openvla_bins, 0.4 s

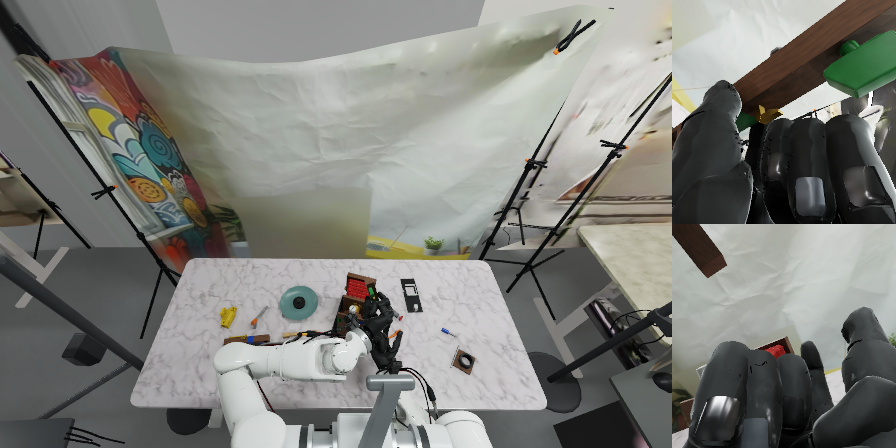R 213 391 1125, 68 -66 33, 67 36 -65, 35, tips 13 -131 210, 28 -162 198, 12 -122 113, 25 -126 115, 25 -115 98. L 128 243 1003, -19 -52 84, 94 -34 1, 24, tips -13 150 190, -2 172 193, -9 130 109, -4 127 98, 8 126 85. Camera 1320, 1 -69 -73

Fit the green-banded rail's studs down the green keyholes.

116 136 133 97 116 114 107 128 128 128 128 128 128 128 128 128 128 128 128 128 128 128 99 152 154 129 136 148 0 128 128 128 128 128 128 128 128 128 128 128 128 128 128 128
